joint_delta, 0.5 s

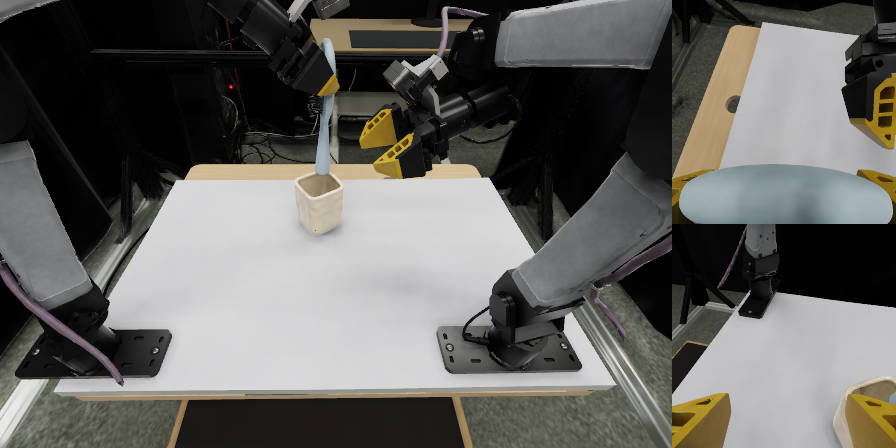R joints 13 83 67 -79 -70 -96, 190 -106 235, -24 91 -33, 97 25 -1, 58. L joints -39 102 111 -59 30 29, 300 -37 302, 13 -73 -67, -98 -18 1, 70. Camera -198 -43 473, 71 -2 -70, -1 -100 1

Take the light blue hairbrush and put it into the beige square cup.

R500500500500500500501 L500441274667500499459
